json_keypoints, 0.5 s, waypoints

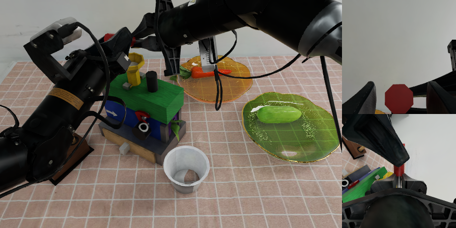R 426 83 303, 44 76 -48, 62 13 77, 9. L 393 115 325, 90 -39 19, -44 -77 46, 42. Camera 13 19 529, 70 1 -71, -1 -100 -3
{"right": {"points": [373.2, -7.7, 360.6, 417.3, 81.4, 292.0, 435.2, 85.0, 314.2]}, "left": {"points": [284.9, 162.0, 301.5, 379.4, 91.0, 338.8, 406.3, 138.7, 310.3]}}

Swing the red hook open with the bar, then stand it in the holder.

{"right": {"points": [373.2, -7.8, 360.6, 420.1, 82.0, 295.4, 432.5, 84.5, 310.8]}, "left": {"points": [285.6, 163.0, 302.3, 381.9, 95.0, 338.6, 406.2, 138.9, 312.1]}}
